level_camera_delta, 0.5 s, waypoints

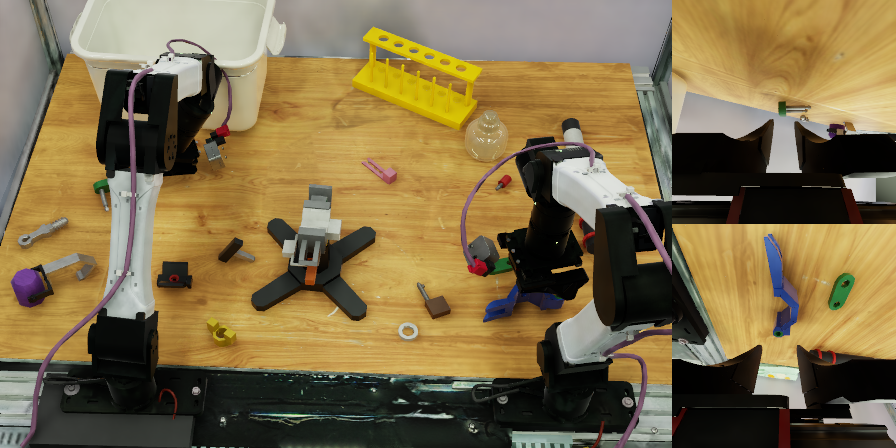R 333 1127 841, 1 100 -1, -22 1 98, 52. L -349 1154 1090, -53 85 -1, 33 20 -92, 32. Camera 1199, 0 77 64, 100 0 0

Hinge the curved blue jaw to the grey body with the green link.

R502528503500501500500 L489516503501499500501
